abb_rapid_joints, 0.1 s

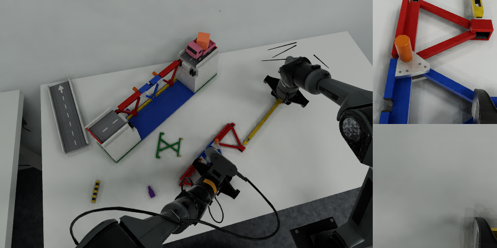R joints -1 122 -82 -19 45 66, 437 -366 22, 17 -25 -95, -82 -57 0, 17. L joints -59 118 -52 -8 -25 6, 263 -109 21, 44 -65 -62, -82 -57 0, 20. Camera 98 54 740, 41 -11 -90, -26 -97 0
T_ROB_R: MoveAbsJ [-1.5,122.4,-82.2,-18.5,44.6,66.0], vmax, fine, tool0;
T_ROB_R: g_MoveTo 17.2;
T_ROB_L: MoveAbsJ [-58.8,117.7,-52.4,-8.4,-25.1,6.2], vmax, fine, tool0;
T_ROB_L: g_MoveTo 19.9;

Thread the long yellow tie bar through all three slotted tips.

T_ROB_R: MoveAbsJ [-1.4,122.1,-81.3,-18.9,44.0,66.3], vmax, fine, tool0;
T_ROB_R: g_MoveTo 3.2;
T_ROB_L: g_MoveTo 8.1;
